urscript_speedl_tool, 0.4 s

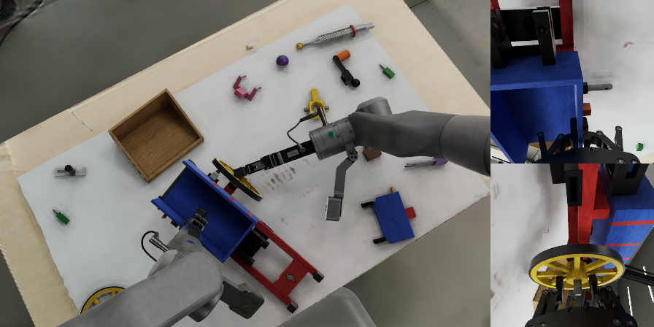R -2 970 303, -94 20 -29, -10 -94 -32, 33. L -102 948 193, -8 88 46, -63 31 -71, 5. Camera 1038, 0 95 31, 100 0 0

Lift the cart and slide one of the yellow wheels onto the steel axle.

speedl(in_tool([-0.001, 0.000, -0.014, 0.00, 0.00, 0.00]), a=5) # right
rq_move(138) # right
speedl(in_tool([-0.003, 0.004, 0.008, 0.00, 0.03, 0.02]), a=5) # left
rq_move(255) # left
